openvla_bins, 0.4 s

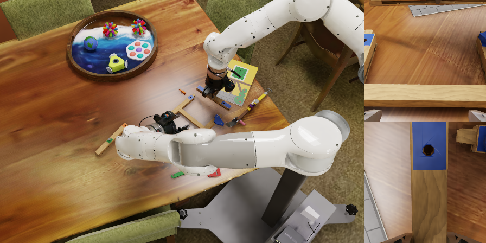R 131 -103 1392, 0 51 86, -63 67 -40, 19. L -1 2 1335, 59 -26 77, 72 59 -36, 56. Camera 1204, 0 -51 -86

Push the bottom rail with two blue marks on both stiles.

125 128 131 128 131 132 0 128 128 128 128 128 128 175
